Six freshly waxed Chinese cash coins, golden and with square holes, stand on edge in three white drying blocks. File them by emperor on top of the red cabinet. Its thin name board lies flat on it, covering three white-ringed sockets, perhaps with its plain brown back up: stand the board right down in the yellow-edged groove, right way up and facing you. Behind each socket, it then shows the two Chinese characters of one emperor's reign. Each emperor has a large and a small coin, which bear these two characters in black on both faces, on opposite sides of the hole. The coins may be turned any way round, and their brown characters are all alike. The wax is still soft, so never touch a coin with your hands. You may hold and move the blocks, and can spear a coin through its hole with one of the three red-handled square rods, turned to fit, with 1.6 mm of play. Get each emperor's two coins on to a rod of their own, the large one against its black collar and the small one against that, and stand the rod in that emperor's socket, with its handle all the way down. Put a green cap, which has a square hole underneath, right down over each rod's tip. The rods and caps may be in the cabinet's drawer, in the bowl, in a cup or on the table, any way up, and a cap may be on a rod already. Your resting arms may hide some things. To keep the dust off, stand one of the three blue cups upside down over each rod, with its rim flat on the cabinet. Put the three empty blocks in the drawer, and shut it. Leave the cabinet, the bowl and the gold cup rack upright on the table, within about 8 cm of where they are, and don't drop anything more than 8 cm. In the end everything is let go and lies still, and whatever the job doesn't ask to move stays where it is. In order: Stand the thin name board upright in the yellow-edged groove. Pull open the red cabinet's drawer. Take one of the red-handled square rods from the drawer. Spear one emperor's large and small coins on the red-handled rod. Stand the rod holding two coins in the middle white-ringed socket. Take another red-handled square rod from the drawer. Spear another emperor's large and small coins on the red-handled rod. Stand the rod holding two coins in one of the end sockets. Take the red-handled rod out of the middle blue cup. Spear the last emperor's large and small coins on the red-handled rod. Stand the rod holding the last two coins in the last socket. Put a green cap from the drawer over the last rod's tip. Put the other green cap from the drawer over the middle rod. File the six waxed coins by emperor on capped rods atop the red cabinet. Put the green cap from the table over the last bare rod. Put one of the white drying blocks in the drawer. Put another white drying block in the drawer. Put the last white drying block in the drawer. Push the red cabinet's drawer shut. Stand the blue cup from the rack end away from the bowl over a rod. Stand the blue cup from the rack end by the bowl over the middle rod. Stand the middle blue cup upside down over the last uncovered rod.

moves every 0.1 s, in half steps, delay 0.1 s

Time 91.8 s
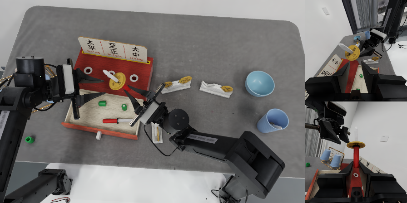C567 R482660329421480558562469572016 L466648324588538529522522405032

R513488513502512506490 L488468501471472486500
R513488513502512506490 L486464503473470486500
R513488513502510506490 L488464503473470486500
R509490509502508506490 L488464503473470486500
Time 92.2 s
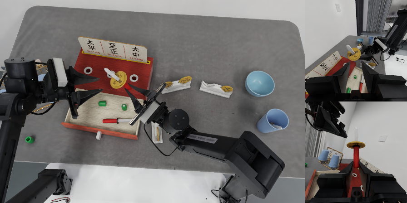C567 R483659330424479561565469570016 L464641323585536538541499409032

R506494506 L488466503473470486500
R502498504 L486466503473470486500
R500500500 L486466503473470486500
L492472506475472486500
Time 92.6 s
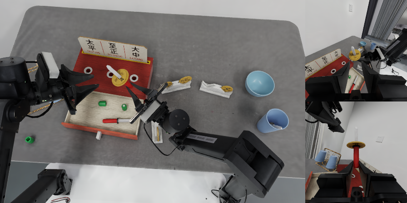C567 R483658331425478562566470569016 L463635323582536545554481418032

L496478508477474489500
L505488512486484493500
L509496517496490498500
L511502519
